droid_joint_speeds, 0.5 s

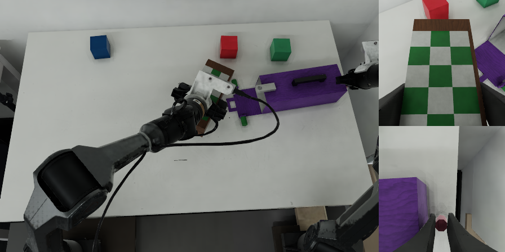R joints -28 117 -82 22 40 -46, 435 -467 64, 40 1 -91, 5 -100 1, 13. L joints -50 116 -77 48 21 -61, 386 -53 92, 64 -28 -72, -47 -88 -7, 80. Camera 0 -1 853, 37 -1 -93, -3 -100 0

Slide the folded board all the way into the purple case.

[0.00, 0.00, 0.00, 0.00, 0.00, 0.00, 1.00, 0.19, 0.00, 0.02, -2.25, -0.16, 2.65, 0.56]
